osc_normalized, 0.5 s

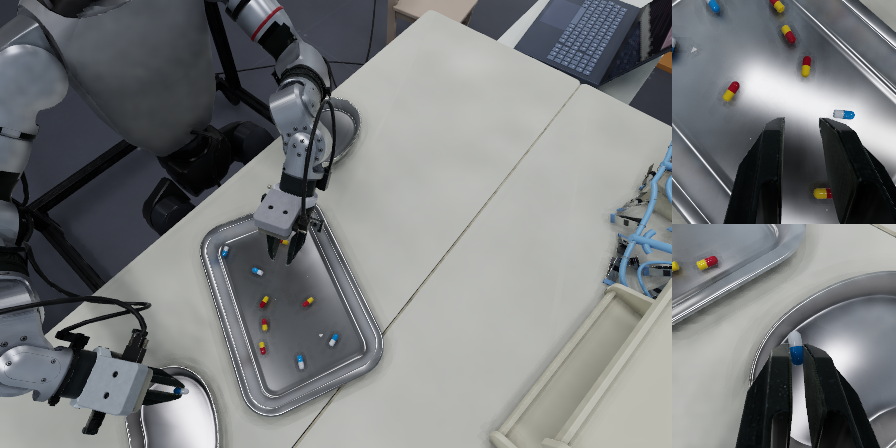R 333 -290 54, 61 35 -71, 48 -88 -1, 7. L 315 -71 60, 22 -65 -73, -94 -34 2, 20. Camera 503 -177 563, -28 35 -89, 77 64 1

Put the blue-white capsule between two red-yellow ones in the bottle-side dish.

[0.004, -0.040, -0.004, 0.005, 0.005, -0.014, 0.92, 0.015, -0.084, -0.009, 0.007, 0.001, -0.040, 0.50]
